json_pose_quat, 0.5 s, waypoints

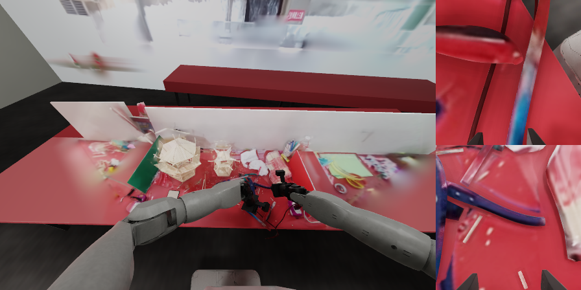R 532 -277 141, 56 7 -83, 12 -99 0, 38. L 427 -157 62, -25 -45 -86, -86 51 -2, 26. Base. Camera 158 61 904, 68 0 -73, 0 -100 0
{"right": {"position": [0.532, -0.277, 0.141], "rotation": [0.019, -0.954, -0.057, -0.294], "gripper": 0.038}, "left": {"position": [0.427, -0.157, 0.062], "rotation": [0.226, 0.475, -0.839, 0.139], "gripper": 0.026}, "base": [0.000, 0.000, 0.000]}

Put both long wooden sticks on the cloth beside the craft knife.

{"right": {"gripper": 0.040}, "left": {"position": [0.445, -0.122, 0.083], "rotation": [0.200, 0.611, -0.745, 0.177], "gripper": 0.027}}
